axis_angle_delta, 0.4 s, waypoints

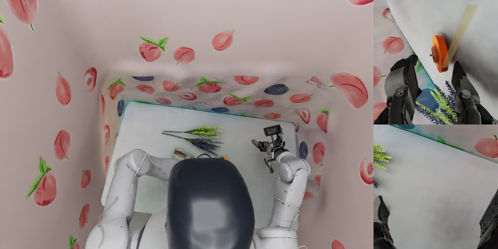R 459 -347 209, 78 22 -59, 27 -96 0, 121. L 369 -153 37, 35 -79 -50, -3 52 -85, 42. Camera 69 34 1273, 39 0 -92, 2 -100 1

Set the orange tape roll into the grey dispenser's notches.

left position: 0.2 -0.7 -0.4; rotation: -0.41 0.62 -0.67 0.2; gripper: 4.1
